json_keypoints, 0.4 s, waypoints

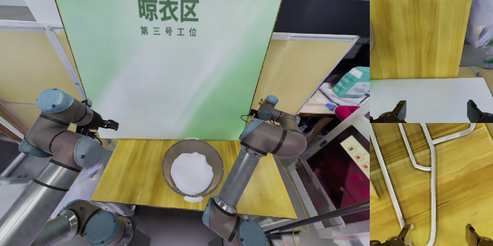R 739 -558 58, 4 8 -100, 91 -41 0, 80. L 370 368 404, 45 0 -89, 0 100 0, 87. Camera -81 -21 942, 69 2 -72, 5 -100 2
{"right": {"points": [734.9, -566.8, 177.1, 694.0, -536.9, 57.4, 784.7, -578.1, 57.6]}, "left": {"points": [316.0, 367.5, 511.5, 369.9, 421.5, 404.5, 370.4, 314.1, 404.4]}}

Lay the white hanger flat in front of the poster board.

{"right": {"points": [730.3, -561.9, 135.8, 711.9, -542.8, 16.3, 756.6, -562.8, 16.2]}}
